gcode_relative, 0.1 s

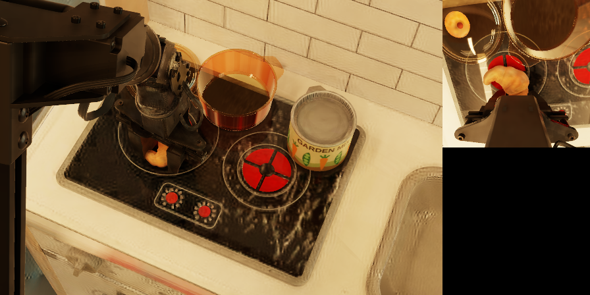R 305 77 17, 0 0 -100, -4 -100 0, 28. Camera 14 -144 681, 43 22 -88, 46 -89 0

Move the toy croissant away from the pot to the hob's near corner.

G91 G1 X-0.8 Y-2.8 Z5.8 A0.0 B0.1 C-0.1 S0.0
